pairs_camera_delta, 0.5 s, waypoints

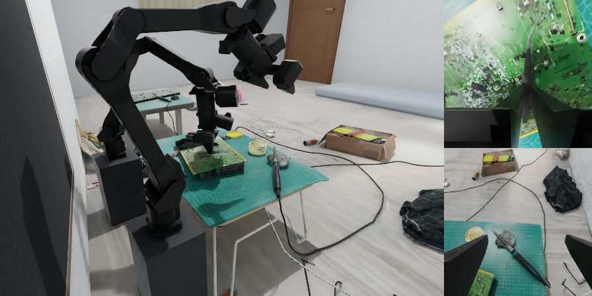R 148 -159 648, 62 41 67, 58 33 -74, 86. L -40 7 830, 8 93 37, -14 37 -92, 6. Camera 400, 0 -91 -40

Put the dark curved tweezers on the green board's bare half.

R: position x=+0 y=-1 z=+0 rotation rx=+0.0 ry=-0.1 rz=-0.1 | L: position x=-3 y=+8 z=+3 rotation rx=+0.0 ry=+0.1 rz=-0.1 grip=-6
